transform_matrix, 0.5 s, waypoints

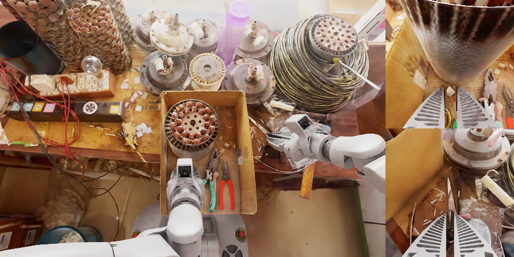R 647 -294 19, 36 27 -89, 60 -80 0, 14. L 548 7 28, 53 1 -85, 1 -100 0, 26. Camera 442 -5 792, 30 -2 -95, -2 -100 1
right matrix: 0.712 0.601 0.363 0.647 0.536 -0.799 0.271 -0.294 0.453 0.002 -0.891 0.019; gripper: 0.014
left matrix: 0.847 0.013 0.532 0.548 0.011 -1.000 0.008 0.007 0.532 -0.002 -0.847 0.028; gripper: 0.026

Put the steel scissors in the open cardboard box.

right matrix: 0.711 0.601 0.365 0.647 0.535 -0.799 0.274 -0.294 0.456 0.001 -0.890 0.020; gripper: 0.000
left matrix: 0.847 0.012 0.532 0.548 0.009 -1.000 0.009 0.007 0.532 -0.002 -0.847 0.028; gripper: 0.028
